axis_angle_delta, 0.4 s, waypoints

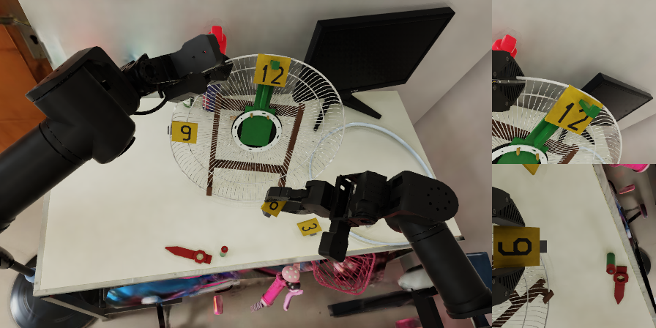R 439 -245 123, 33 43 -84, 29 80 53, 53. L 660 -118 363, 62 -63 -47, -76 -32 -57, 3. Camera 158 -11 893, 44 -20 -87, -15 -98 14

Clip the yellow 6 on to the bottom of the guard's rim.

right position: -0.1 3.1 -2.3; rotation: -0.93 -0.37 0.07 17.2; gripper: 1.3
left position: -0.1 0.0 -0.4; rotation: 0.54 0.84 -0.10 0.7; gripper: 0.0
